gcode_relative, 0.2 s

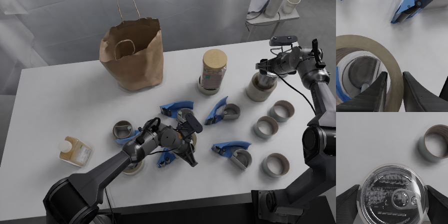R 462 -394 171, 45 -7 -89, -15 -99 0, 70. L 207 -41 124, -2 -41 -91, -90 -40 20, 15. Camera 15 14 871, 42 1 -91, -11 -99 -6

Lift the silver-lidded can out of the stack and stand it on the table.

T1 G91 G1 X0.0 Y-0.3 Z18.0 A0.0 B0.0 C0.0 S56.8
T2 G91 G1 X0.0 Y0.0 Z0.0 A0.1 B0.1 C0.0 S0.0
